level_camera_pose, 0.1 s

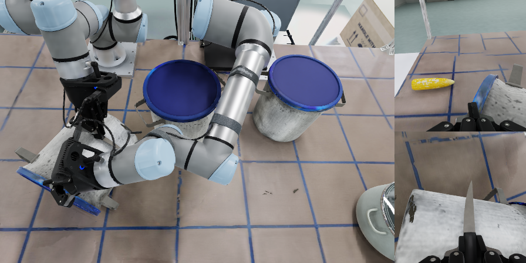R -248 549 299, 7 92 -39, -23 -36 -90, 17. L -323 530 147, -89 45 -5, -3 5 100, 1. Camera 795, 5 87 49, 100 -6 0
R438637325507592461477464410017 L419632287411545495497505600001

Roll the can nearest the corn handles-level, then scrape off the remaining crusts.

R434637327512590459475463411000 L415633288411545495497504600000
